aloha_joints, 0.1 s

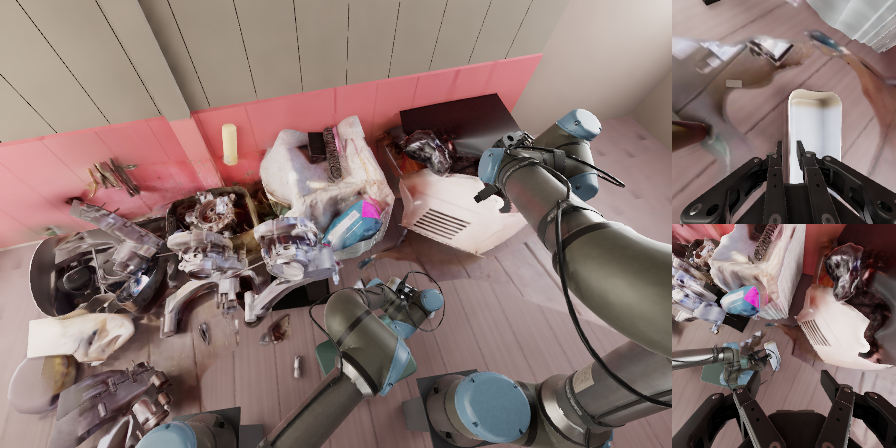R joints -106 -102 -106 -57 105 -43, 520 -524 632, 19 21 -96, 47 -88 -10, 88. L joints -144 -185 -51 -29 106 -106, 407 -349 40, 31 10 -95, 76 -62 18, 24. Camera 15 -6 1387, 52 -7 -85, -14 -99 0
[-2.511, -3.225, -0.889, -0.506, 1.857, -1.847, 0.27, -1.856, -1.773, -1.850, -0.989, 1.831, -0.754, 1.00]

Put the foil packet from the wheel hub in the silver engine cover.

[-2.517, -3.110, -0.958, -0.611, 1.866, -1.857, 0.65, -1.856, -1.773, -1.850, -0.989, 1.831, -0.754, 1.00]
